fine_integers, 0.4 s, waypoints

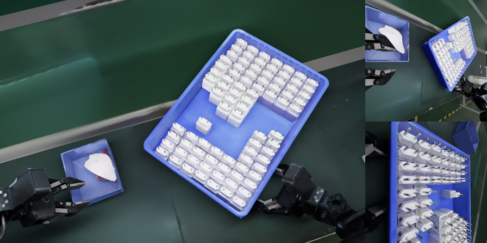R 254 -219 19, 57 43 -70, 60 -80 -1, 90. L 350 208 140, 3 -68 -73, -100 -5 0, 36. Camera 190 22 848, 33 -11 -94, -31 -95 0
25406,-21891,1925,-25471,-8410,-10767,8966,34983,20816,14044,18323,-17456,7165,3594

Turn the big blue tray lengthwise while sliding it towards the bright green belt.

29284,-19768,2833,-25581,-7599,-11422,8806,34982,20814,14044,18317,-17450,7163,3613
